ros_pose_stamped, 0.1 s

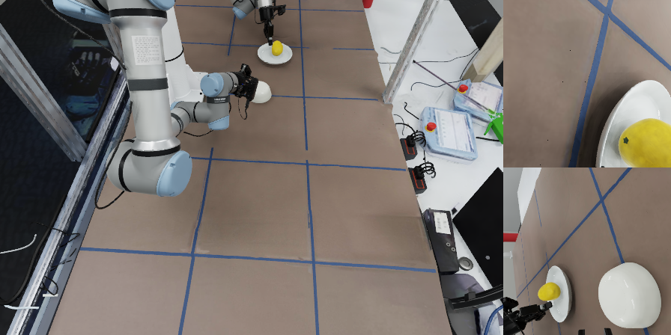R 346 -90 150, 38 76 -53, -24 -48 -85, 21. L 433 373 28, 18 -61 -77, 22 -74 64, 4. Camera 406 -1126 986, -3 57 -82, 100 5 -1
right_pose: {position: {x: 0.3465, y: -0.0895, z: 0.1499}, orientation: {x: -0.852, y: 0.201, z: -0.111, w: 0.471}}
right_gripper: {position: 0.0210}
left_pose: {position: {x: 0.4329, y: 0.3730, z: 0.0275}, orientation: {x: 0.931, y: 0.134, z: 0.048, w: 0.337}}
left_gripper: {position: 0.0039}

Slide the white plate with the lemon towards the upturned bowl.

right_pose: {position: {x: 0.3465, y: -0.0895, z: 0.1499}, orientation: {x: -0.852, y: 0.200, z: -0.111, w: 0.471}}
right_gripper: {position: 0.0206}
left_pose: {position: {x: 0.4161, y: 0.3611, z: 0.0285}, orientation: {x: 0.933, y: 0.113, z: 0.041, w: 0.339}}
left_gripper: {position: 0.0002}
